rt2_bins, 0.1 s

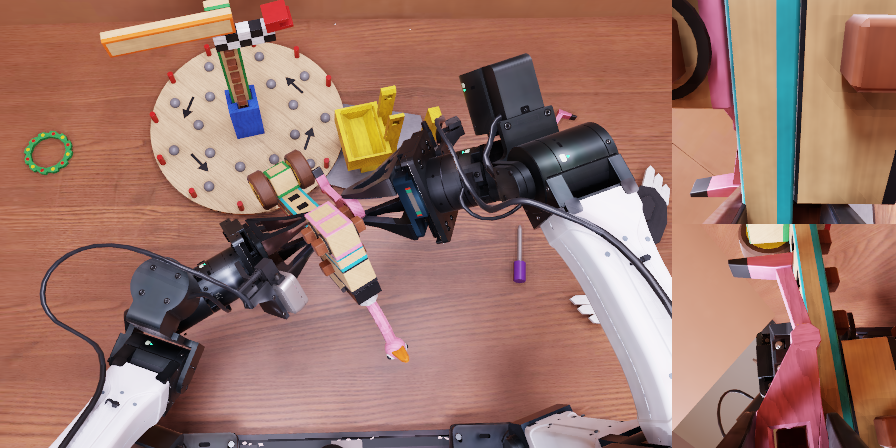R 268 -18 317, 0 84 -54, -62 -42 -66, 28. L 265 42 249, 51 -86 0, -59 -35 -73, 27. Camera 48 24 895, 32 -2 -95, -3 -100 1

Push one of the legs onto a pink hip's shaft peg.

0 127 129 128 128 128 130 255 128 128 128 128 128 128 255
